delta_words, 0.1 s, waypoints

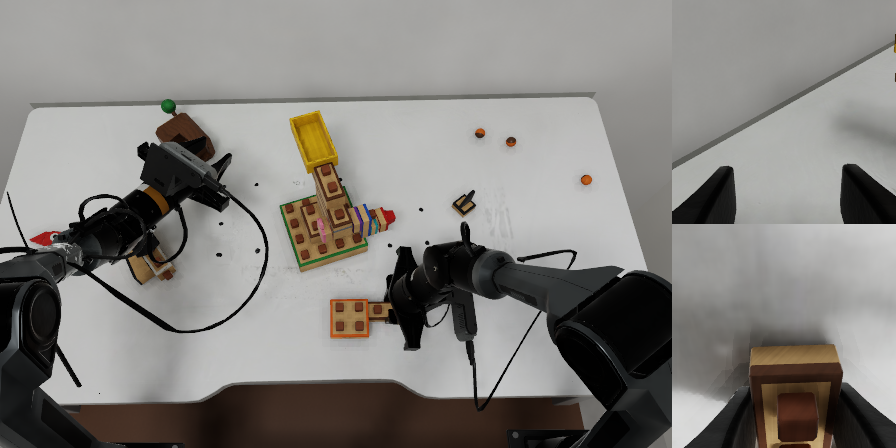R 85 832 247, -26 96 -1, 2 0 -100, 31. L -210 687 467, 49 31 82, 82 14 -55, 45. Camera 850, -1 90 44, 100 1 0

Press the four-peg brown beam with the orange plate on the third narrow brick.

R up 30 tipleft 1 close 31 L up 1 cw 1 open 1
